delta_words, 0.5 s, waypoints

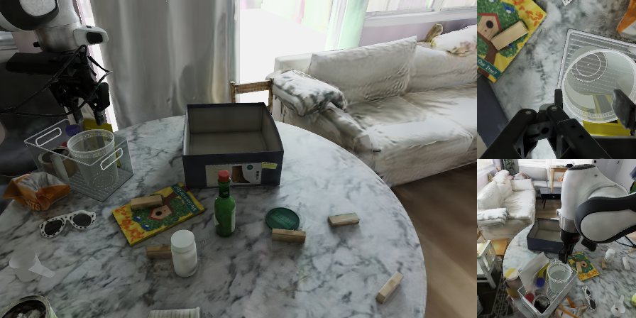R -350 363 660, 6 100 -1, -97 6 24, 55. Camera 576, 1 58 81, 100 -2 0

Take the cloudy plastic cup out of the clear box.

R left 83 down 11 away 38 tipnear 1 tipright 3 open 1
